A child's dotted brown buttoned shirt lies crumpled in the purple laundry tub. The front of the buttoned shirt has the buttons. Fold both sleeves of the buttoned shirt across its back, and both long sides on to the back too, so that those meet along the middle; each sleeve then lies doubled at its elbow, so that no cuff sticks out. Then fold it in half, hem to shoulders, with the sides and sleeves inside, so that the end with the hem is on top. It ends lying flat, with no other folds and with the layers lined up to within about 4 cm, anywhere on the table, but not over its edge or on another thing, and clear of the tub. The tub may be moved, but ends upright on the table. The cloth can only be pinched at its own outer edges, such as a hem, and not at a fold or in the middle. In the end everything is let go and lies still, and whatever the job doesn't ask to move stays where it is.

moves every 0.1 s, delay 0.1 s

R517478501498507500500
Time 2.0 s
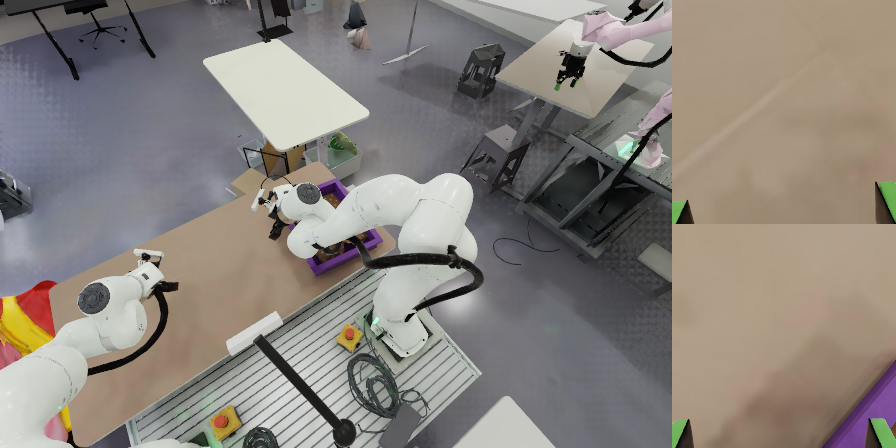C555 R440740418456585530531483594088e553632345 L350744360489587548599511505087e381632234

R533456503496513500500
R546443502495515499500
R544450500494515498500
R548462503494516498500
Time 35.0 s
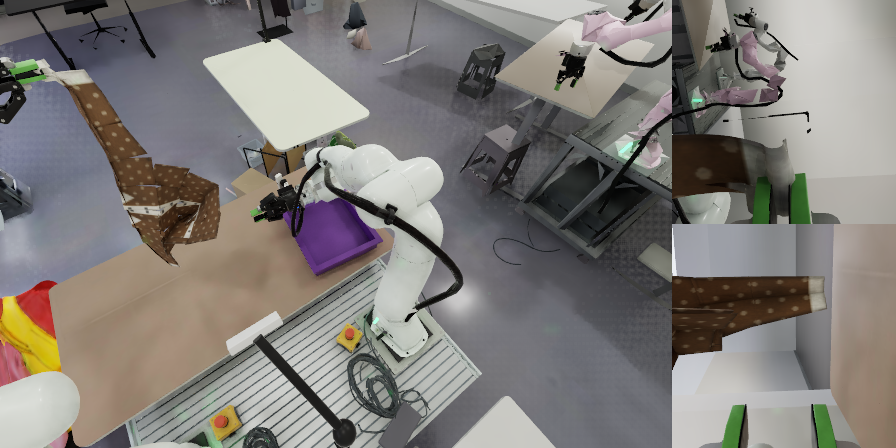C555 R424718413410507456507600503036e535635369 L377567377578507562505400505010e371634252

hold
hold
hold
hold
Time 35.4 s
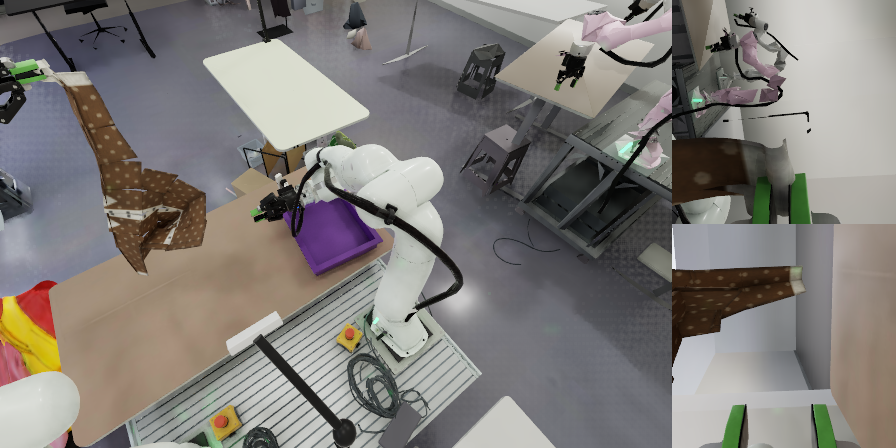C555 R424718413410507456507600503036e534635368 L377567377578507562505400505010e371634252

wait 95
R478508487500501499500
R455515475500502499500
R441521467501503499500
R444520473501503499500
R449516477500504499500
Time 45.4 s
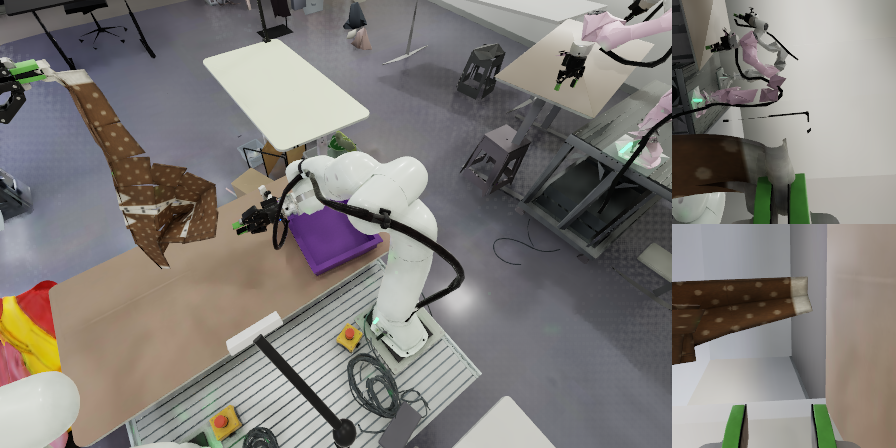C555 R406724402409509459508600503036e527637368 L377567377578507562505400505010e371634252

R446516474500503499500
R445517474501503499500
R446514478
R447509481
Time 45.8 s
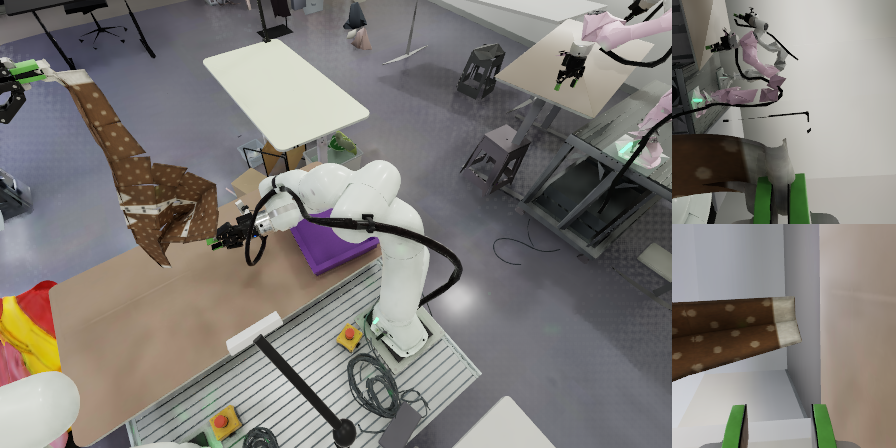C555 R384731390408511462510599503036e515642367 L377567377578507562505400505009e371634252

R447508481
R446508481
R447508481
R468504490
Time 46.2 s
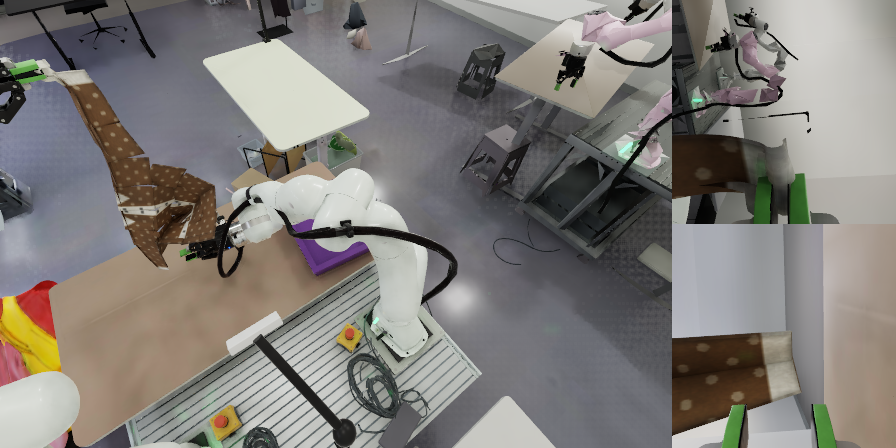C555 R362734381408511462510599504036e503649367 L377567377578507562505400505009e371634252

R490502500
R504499506
R502500502
R500501498
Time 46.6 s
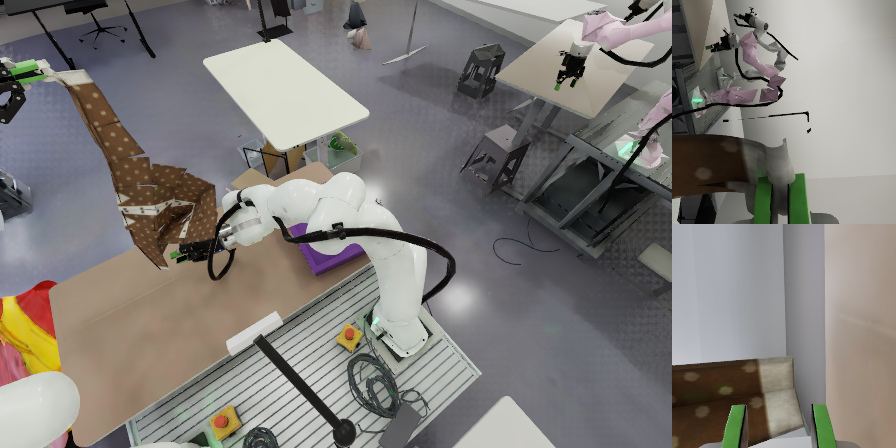C555 R357734380408511463510599503036e499652367 L377567377578507562505400505009e371634252

hold
R500501502
hold
hold
